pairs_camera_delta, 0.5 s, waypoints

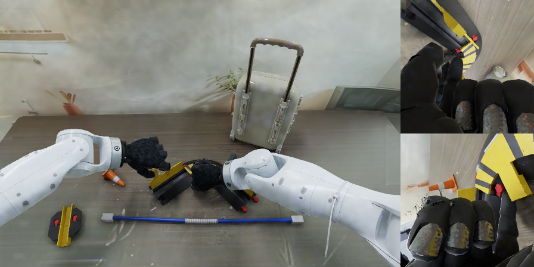R 17 149 780, 8 35 93, 99 5 -10, 38, tips 1 -138 201, 3 -180 194, 3 -134 103, 12 -132 88, 23 -131 82. L -127 114 691, 7 72 69, 77 -48 43, 16, tips -28 149 183, -25 165 177, -32 128 99, -19 132 92, -5 139 85. Camera 700, -2 -67 -74

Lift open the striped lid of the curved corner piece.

R: position x=-3 y=-4 z=-2 rotation rx=-0.1 ry=-1.1 rz=-0.1 grip=-1 thumb thumb_x=-1 thumb_y=+1 thumb_z=+0 | L: position x=+0 y=+0 z=+0 rotation rx=-0.1 ry=+0.3 rz=-0.1 grip=+17 thumb thumb_x=-7 thumb_y=-7 thumb_z=+3 index index_x=-5 index_y=+9 index_z=+4
